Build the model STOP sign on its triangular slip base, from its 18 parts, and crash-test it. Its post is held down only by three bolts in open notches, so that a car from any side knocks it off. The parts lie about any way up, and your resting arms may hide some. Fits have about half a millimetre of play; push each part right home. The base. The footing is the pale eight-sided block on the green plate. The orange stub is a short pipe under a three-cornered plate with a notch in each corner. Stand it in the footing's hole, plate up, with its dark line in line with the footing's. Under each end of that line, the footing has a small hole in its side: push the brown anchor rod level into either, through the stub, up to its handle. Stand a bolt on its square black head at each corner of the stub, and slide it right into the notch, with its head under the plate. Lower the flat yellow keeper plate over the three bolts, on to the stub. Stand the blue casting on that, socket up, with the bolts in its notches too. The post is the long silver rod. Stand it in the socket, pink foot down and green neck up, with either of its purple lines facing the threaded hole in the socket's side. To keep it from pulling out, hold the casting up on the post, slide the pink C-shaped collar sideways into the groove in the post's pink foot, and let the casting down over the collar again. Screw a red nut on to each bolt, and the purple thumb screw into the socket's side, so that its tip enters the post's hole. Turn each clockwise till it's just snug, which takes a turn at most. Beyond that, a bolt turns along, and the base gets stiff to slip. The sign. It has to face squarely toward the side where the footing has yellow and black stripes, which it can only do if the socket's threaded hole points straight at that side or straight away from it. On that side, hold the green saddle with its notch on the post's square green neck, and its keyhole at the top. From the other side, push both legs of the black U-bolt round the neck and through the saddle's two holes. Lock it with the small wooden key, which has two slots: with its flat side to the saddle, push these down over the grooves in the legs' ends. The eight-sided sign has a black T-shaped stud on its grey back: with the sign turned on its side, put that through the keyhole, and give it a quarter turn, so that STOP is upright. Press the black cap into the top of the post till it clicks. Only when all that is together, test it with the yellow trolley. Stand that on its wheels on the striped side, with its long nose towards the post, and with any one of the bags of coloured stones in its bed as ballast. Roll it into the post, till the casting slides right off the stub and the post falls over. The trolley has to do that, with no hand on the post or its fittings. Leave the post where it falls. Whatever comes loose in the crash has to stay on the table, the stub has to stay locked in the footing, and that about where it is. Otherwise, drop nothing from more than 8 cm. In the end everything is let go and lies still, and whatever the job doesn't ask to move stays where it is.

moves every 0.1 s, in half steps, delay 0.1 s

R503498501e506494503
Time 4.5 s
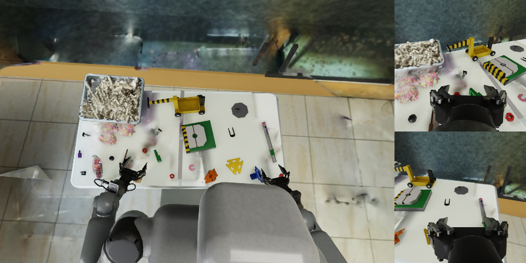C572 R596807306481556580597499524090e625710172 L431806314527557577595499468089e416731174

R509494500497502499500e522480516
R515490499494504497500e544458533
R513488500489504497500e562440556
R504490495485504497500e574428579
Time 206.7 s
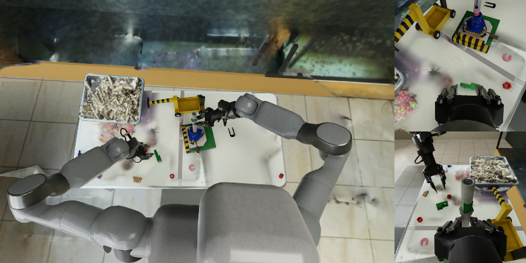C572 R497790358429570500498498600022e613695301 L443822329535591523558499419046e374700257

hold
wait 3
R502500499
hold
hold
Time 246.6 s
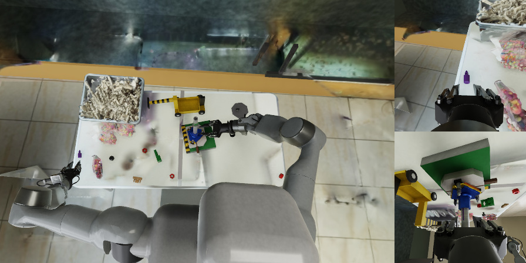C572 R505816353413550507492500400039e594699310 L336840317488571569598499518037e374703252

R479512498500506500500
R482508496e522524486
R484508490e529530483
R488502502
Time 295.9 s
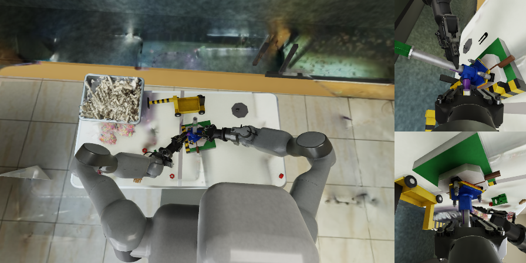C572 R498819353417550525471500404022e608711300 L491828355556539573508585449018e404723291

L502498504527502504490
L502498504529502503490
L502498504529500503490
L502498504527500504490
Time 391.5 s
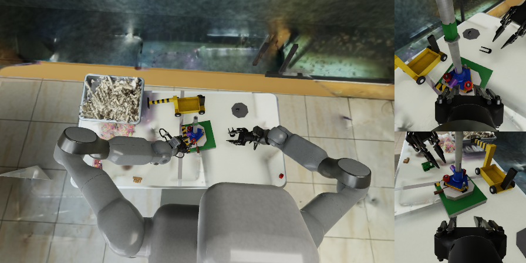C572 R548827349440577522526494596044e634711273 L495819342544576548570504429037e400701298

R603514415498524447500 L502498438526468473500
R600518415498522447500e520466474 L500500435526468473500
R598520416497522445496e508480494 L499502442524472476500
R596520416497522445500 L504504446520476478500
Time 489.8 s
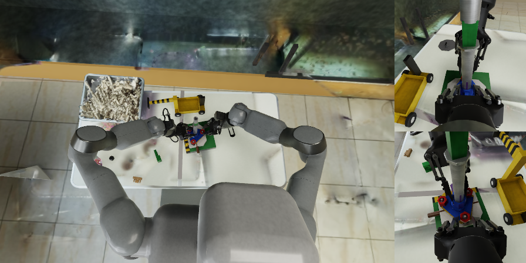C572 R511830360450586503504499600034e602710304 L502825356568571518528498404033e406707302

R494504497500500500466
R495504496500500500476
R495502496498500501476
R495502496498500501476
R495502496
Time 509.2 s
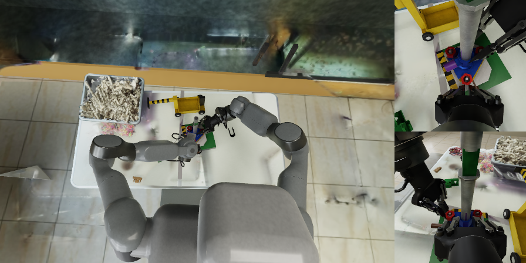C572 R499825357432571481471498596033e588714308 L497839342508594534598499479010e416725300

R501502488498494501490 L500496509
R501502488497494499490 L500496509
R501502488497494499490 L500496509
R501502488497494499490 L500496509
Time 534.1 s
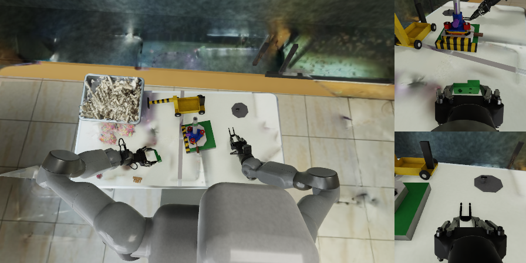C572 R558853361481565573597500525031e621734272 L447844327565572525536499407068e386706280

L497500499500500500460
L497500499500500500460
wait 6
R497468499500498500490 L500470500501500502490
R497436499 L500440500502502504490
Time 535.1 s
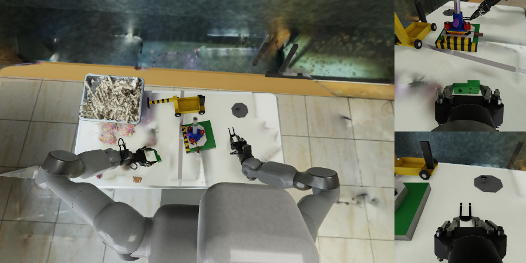C572 R558852360481566573597500525031e622733272 L447843327565572524536499407069e385705279

R486416507501480502490 L507430505510514515490
R475414508503462501490 L514438502514526527490
R479410511504452498490 L521440501519530533490
R476408510502448499490 L518442500521534536490
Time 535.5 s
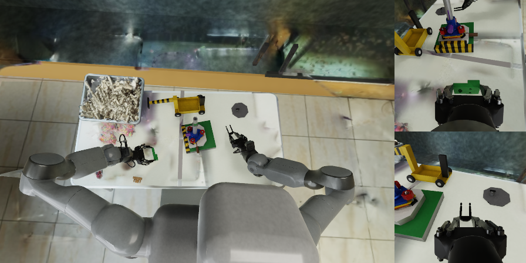C572 R553838360467566568590501543031e629723272 L445833327555581522524511403069e380695275

R474404516503446501490 L520452494519536537490
R474404516504446500490 L519460497522536538490
R474406516504446500490 L519476493522536538490
R473408518504446500490 L521486489520536539490
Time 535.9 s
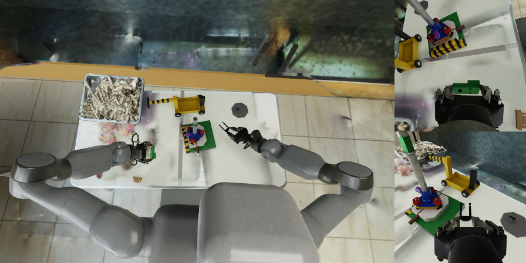C572 R544820360442565549565502576031e635710273 L445825327534591525493528404069e379688274

R474408520504446500490 L520492490518538540490
R470408520504446500490 L520496490518538540490
R465408520504446500490e469454559 L517502489519538542490
R463408519504446500490e458456567 L516508487518538540490
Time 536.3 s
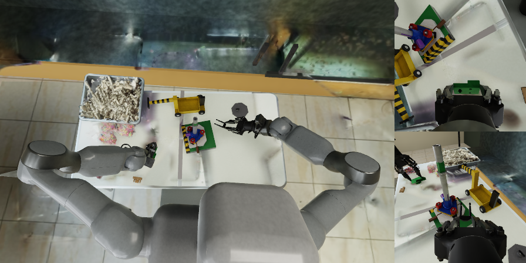C572 R538803361426564522530501595031e633702279 L447824326512594533459535416069e385686284

R462408517505444497490 L516516483514536531490
R475444517504466498490 L508512485510522524490
R473444518504466500490 L503514487514522531490e426664356
R472440503500458500490 L494518497523524540490e451680357
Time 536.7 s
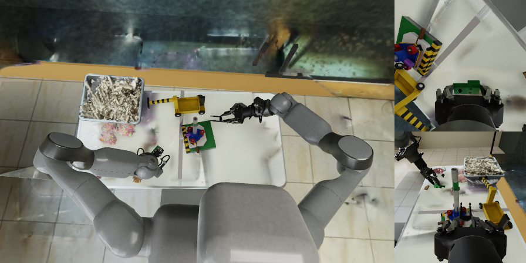C572 R531789362423564498498500600031e625695290 L450827324501592540434531432069e391695289

R464426517504458500490 L489524501528532551490e496656410
R470444516503470501490 L480540501532536558490e525634449
R479466511503480501490 L486554498532538558490e547618482
R489484506503492501490 L498564492528540553490e561604500
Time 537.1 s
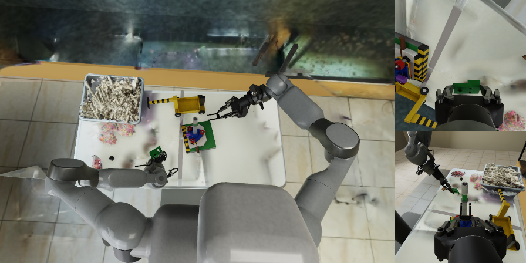C572 R526778363426564480473499596031e616693299 L450832325486582556414519452069e389718276

R493492504 L503568487519536546490
R498496501e494488505 L497562490509520527490
Re492488506 L496554497503508510490e518544475
L496534502e502534461
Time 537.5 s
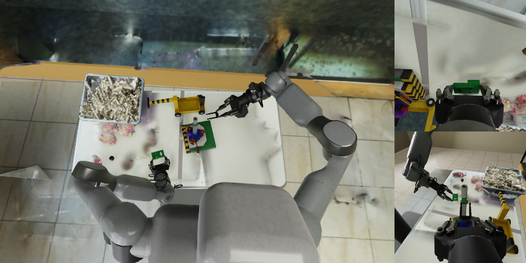C572 R525777364426564479472498596031e614692300 L450844323480570569404500472069e398733277

R497498499 L496522497
L500510500
L503504501e502508490
L507500501e501508493
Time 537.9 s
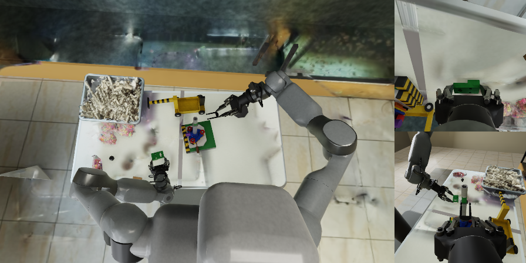C572 R525777364426564479471498596031e614691300 L449848323479569569404499472069e399737272

hold
hold
hold
L501504502
L501510502
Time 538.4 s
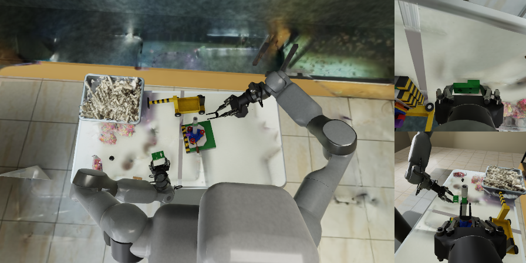C572 R525777363426564479471498596031e614691301 L449848323479569569404499472069e398738271

L501512502e501518470
L504510498e498522461
L496508497
L497504499
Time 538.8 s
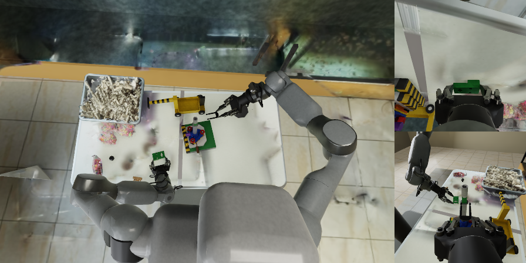C572 R525777363426564479471498596031e614691301 L450850323480569569404499472069e398740267

Le502506490
Le502506490
hold
hold
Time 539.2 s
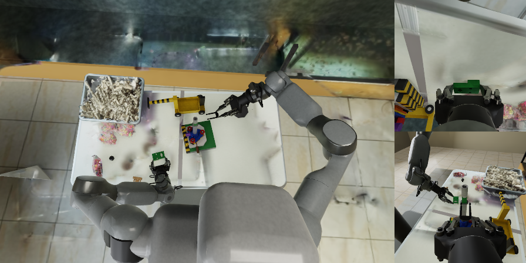C572 R525777363426564479471498596031e614691301 L450850323479569569404499472069e398740265

hold
L501500502501500502517
L501500502501500502517
L502502499500500500516
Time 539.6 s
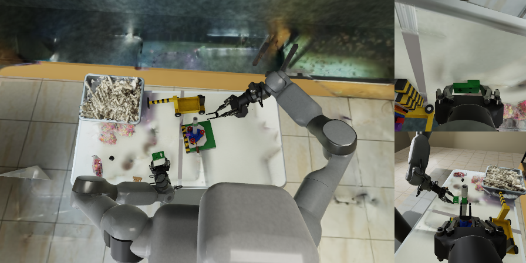C572 R525777363426564479471498596031e614691301 L449850323479569569404499472074e398740265

L501502497500500500506
hold
hold
hold
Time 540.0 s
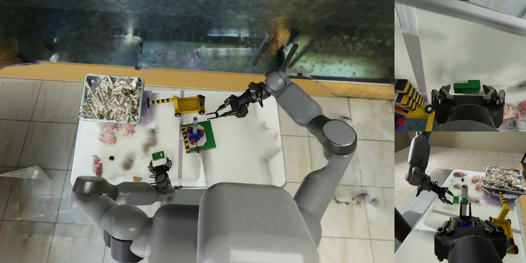C572 R525777363426564479471498596031e614691301 L450850323479569569404499472085e398740265

hold
L504478487499496498500
L508458471497492495500
L510442479494474483496e476490467
L504434495488458477500e479494464
L505432509488452472493
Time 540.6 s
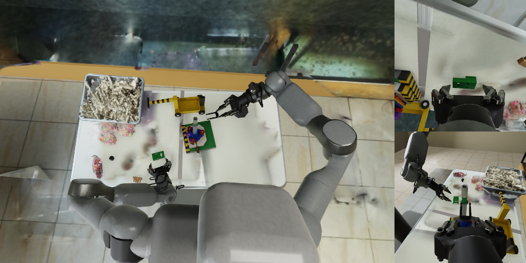C572 R525777363426564479471498596031e614691301 L449842319474573563409503459083e395739262

L505436513490452472495
L501448515488452472493
L499454521489452474495e500510478
L495462521489452474493e506518472
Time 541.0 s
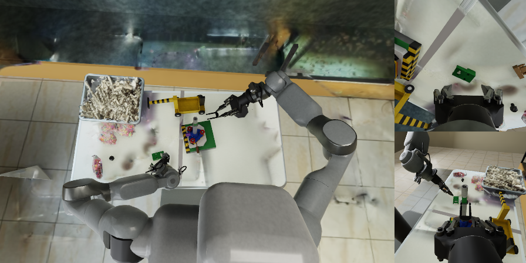C572 R525777363426564479471498596031e614691301 L449831321470584545431513429076e393737260

L497474513488450472495
L494480519489450474494
L497486520489450474500
L491494522488450477493e517522489
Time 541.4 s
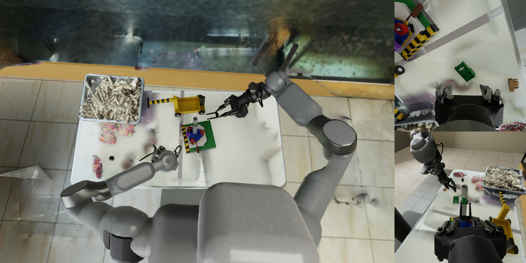C572 R525777364426564479471498596031e614691301 L449827323474593525463515408069e394740257

L492502520487450475495e523532479
L492522511486450473493
L491536509487450475495
L494550505488450477493
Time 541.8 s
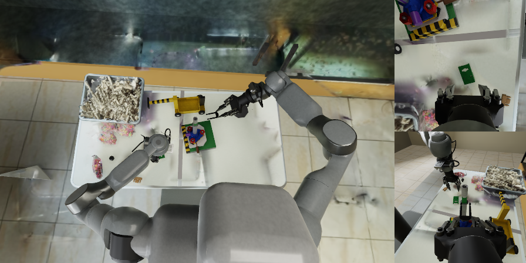C572 R525777364426564479471498596031e614691301 L448829326486599509500509400062e399746254

L495556503485452476495
L493554499490470485500
L488550504497486495500
L499536498
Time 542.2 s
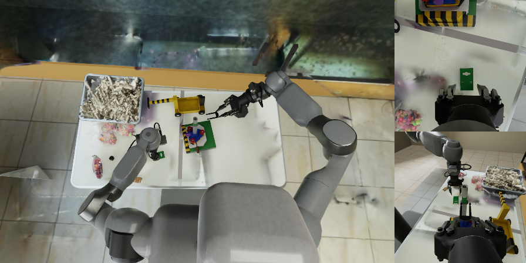C572 R525777364426564479471498596031e614691301 L447839327498600500526501404057e408755249

L499524498
L499510503e513510495
L500504500e512508496
hold
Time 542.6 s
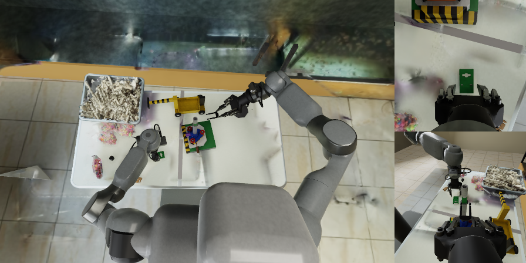C572 R525777364426564479471498596031e614691301 L447843327499600500527500404057e410756248

hold
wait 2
L500510500
L498520501
L499522498
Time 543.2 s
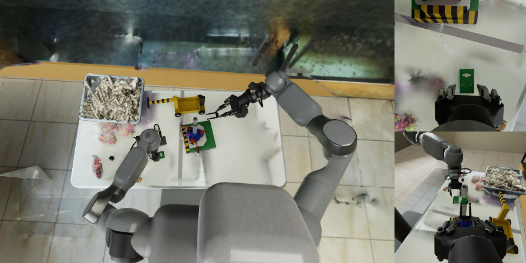C572 R525777364426564479471498596031e614691301 L447844327499600500527500404057e411757247

L498516496
L499512498
L500514500e521512496
L501514502e524514494
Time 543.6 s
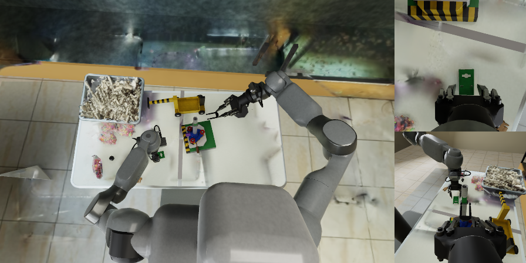C572 R525777364426564479471498596031e614691301 L447847327498600500527500404057e412758247

L503516496
L499512498
L497508499498500501460
L499502503498500501460
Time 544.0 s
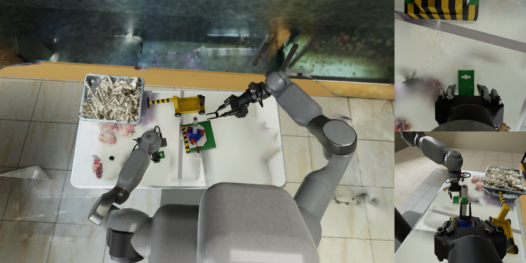C572 R525777364426564479471498596031e614691301 L447850327499600499527500404052e415760246

L502500504500500500460
L503500501500500500461
L501500502500500500461
L501500502500500500461
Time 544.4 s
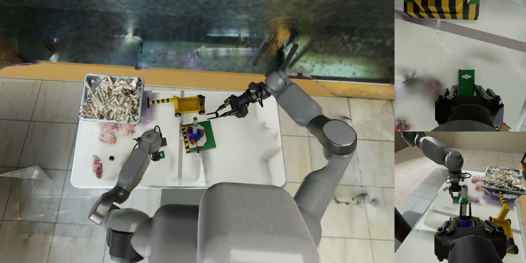C572 R525777364426564479471498596031e614691301 L447850327498600499527499404040e415759246

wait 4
L503466501501500497490
L505434502502500495490
L522414520510500475490
L542412528516500456490
L543410536518498448490
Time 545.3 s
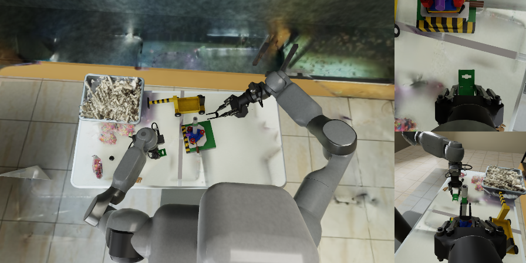C572 R525777364426564479471498596031e614691301 L451838329512599502527498404040e411758245

L549410538518498443490e470484473
L550412540517498442490e469480480
L543414536516500444490
L547416534517498442490
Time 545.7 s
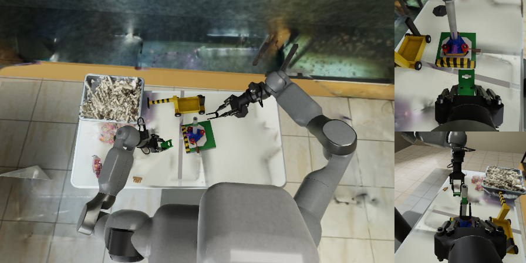C572 R525777364426564479471498596031e614691301 L463818336552584513526499403040e407756239

L548416536516498440490e497498490
L547418534514498441490e491494500
L542420537514498445490
L551418537515498443490
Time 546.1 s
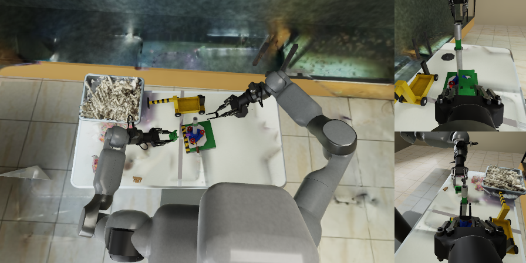C572 R525777364426564479471498596031e614691301 L474800343583552521525499403040e409756238

L552416536516498440490e524514521
L548424536514498443490e516508528
L546440532511500452490
L547476525508500471490
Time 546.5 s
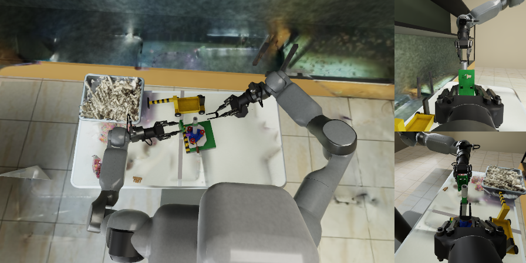C572 R525777364426564479471498596031e614691301 L485783350596512525525500403040e414760242

L543508518502500490490e509502522
L526514511e488492515
L516510505499500498490
L506504503
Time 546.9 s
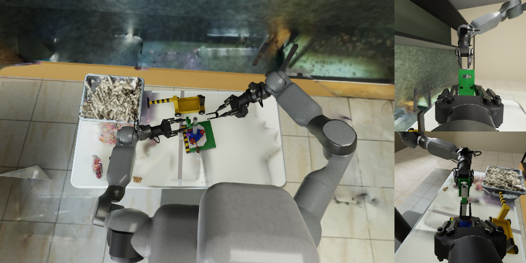C572 R525777364426564479471498596031e614691301 L493782353597502525525500403040e418761246

hold
hold
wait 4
L504500503501500502490
L508500503502498504490
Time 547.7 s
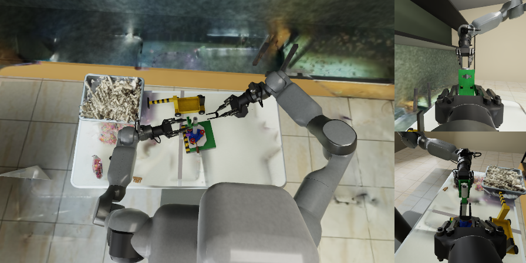C572 R525777364426564479471498596031e614691301 L493783353597502526526499403040e418761247

L510500502
L510502497
L511504499e488492506
L509504500e486492507
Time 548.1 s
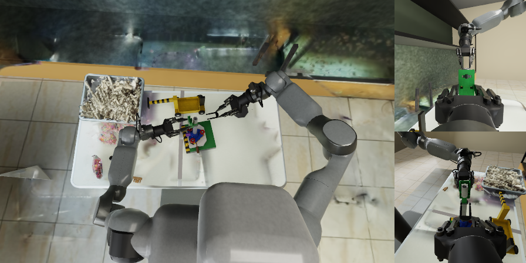C572 R525777364426564479471498596031e614691301 L495783354596503527527500404040e418761247

L502506499
L499508498
L499508498
L499508498
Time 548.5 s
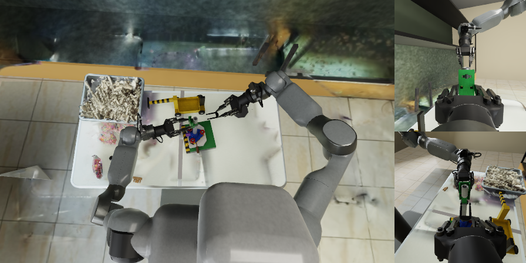C572 R525777364426564479471498596031e614691301 L496783354596503527527501404040e417760247

L501508497
L502508499e490494507
L502510499e490494507
L499510498
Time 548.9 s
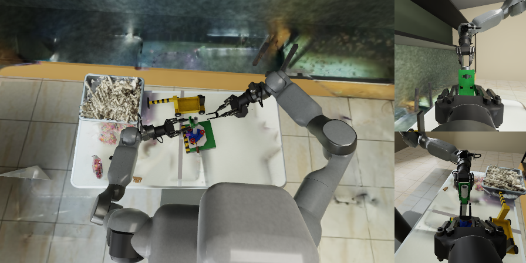C572 R525777364426564479471498596031e614691301 L496784354596502526526501404040e416760248

L499508498
L500500500500500500490
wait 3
L503502501
hold
L505500502
L505500502
L507500501
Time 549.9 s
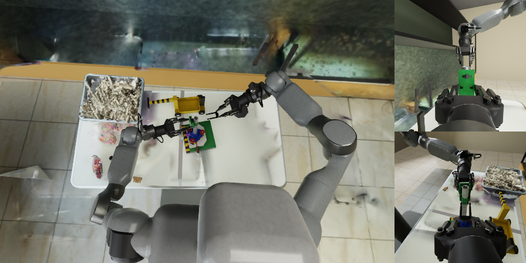C572 R525777364426564479471498596031e614691301 L496784355596502527526501404040e416760248

L507502501
L504502500
hold
hold
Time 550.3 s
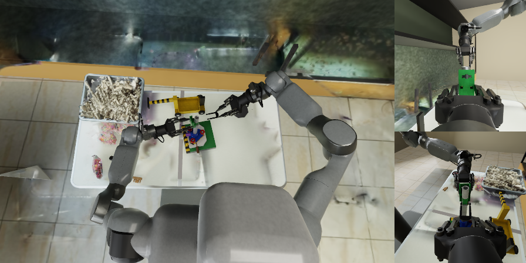C572 R525777364426564479471498596031e614691301 L497784355596502526526501404040e416760248

hold
R475522495501498502490
R451544492502496504490
R449548484
R460536484
R478520491
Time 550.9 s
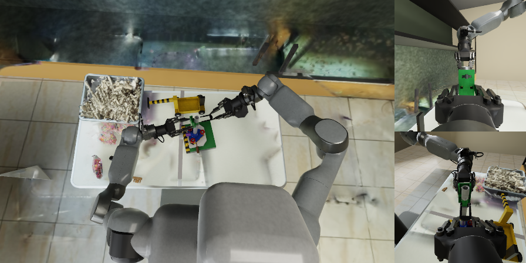C572 R518783363425563478470497595031e610694303 L497784355596502526526501404040e416760248

R484514490
R492508493
R497504495
R498504496
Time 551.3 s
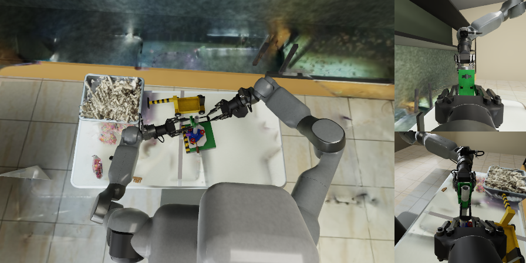C572 R515785362425563478470497595031e609696303 L497784355596502526526501404040e416760248

R498504496
R499504498
R501502497
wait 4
R495502498
R489502497
R490500494
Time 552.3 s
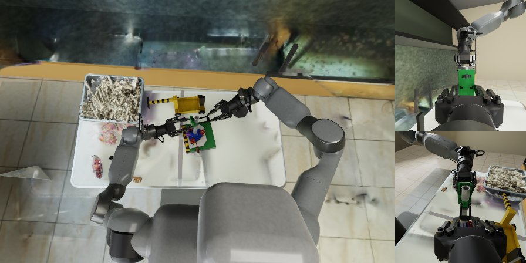C572 R514786361426563478470497595031e609696303 L497784355596502526526501404040e416760249

R487500493
R486500494
R488500495
R491500496
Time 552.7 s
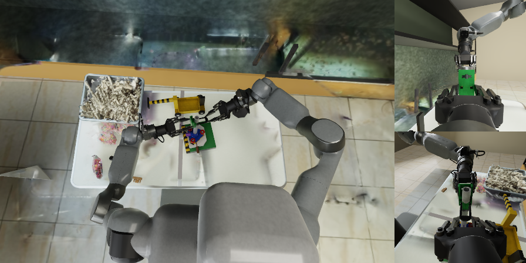C572 R512786360425563478470497595031e609696303 L497784355596502526526501404040e416760249

R496500497
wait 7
R497498499498500501490
R497496499
R497496499
hold
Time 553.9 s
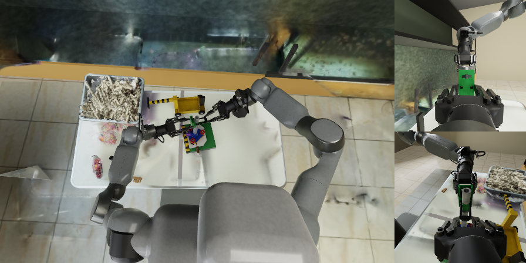C572 R512786360425563478470498595031e608696304 L497784355596502526526501404040e416760249

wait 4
R496498500
R493496499
R492498497
R495500498
R495502498
R495502498
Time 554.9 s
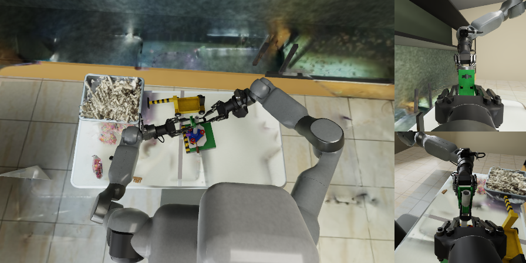C572 R510785360425562478470498595031e608696304 L497784355596502526526501403040e416760249

R490502498
R487502496
R487500496
R487500496
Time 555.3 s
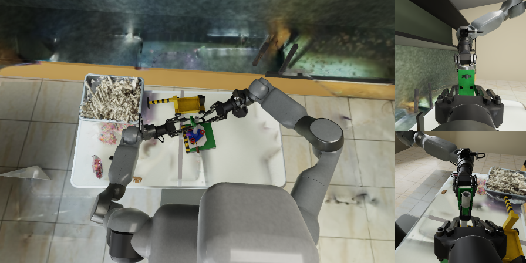C572 R509785359425562478470498595031e608696304 L497784355596502526526501404040e416760249

R489502497
R487502497
R487502497
R485502497
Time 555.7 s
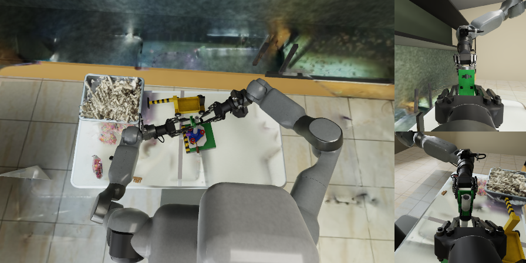C572 R506785359425562478470498595031e607696304 L497784355596502526526501404040e416760249

R487502496
R500500500
R500500500
hold
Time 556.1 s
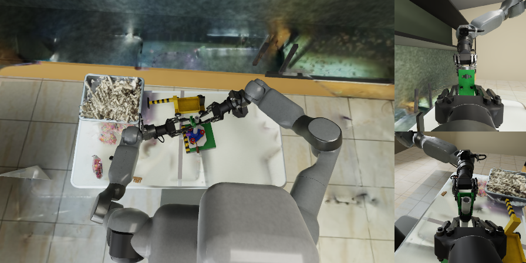C572 R505785358425562478470498595031e607696305 L497784355596502526526501404040e416760249

hold
R496500500
R492500497
R487500497
R487502497
R485500497
